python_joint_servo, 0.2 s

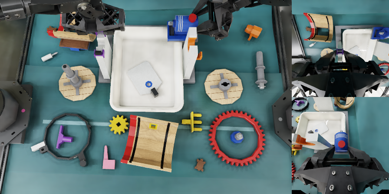R joints -55 10 30 65 39 -105, 280 -128 101, 0 71 -70, 100 1 1, 46. L joints 26 2 13 13 68 -70, 210 145 166, 25 0 -97, 1 -100 1, 27. Camera -176 0 785, 30 2 -95, 3 -100 -1
right.servo_j([-0.953, 0.168, 0.527, 1.128, 0.681, -1.830])
right.gripper.move(0.046)
left.servo_j([0.457, 0.038, 0.233, 0.235, 1.195, -1.216])
left.gripper.move(0.027)

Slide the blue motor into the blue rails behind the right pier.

right.servo_j([-0.930, 0.181, 0.507, 1.119, 0.668, -1.803])
right.gripper.move(0.034)
left.gripper.move(0.014)
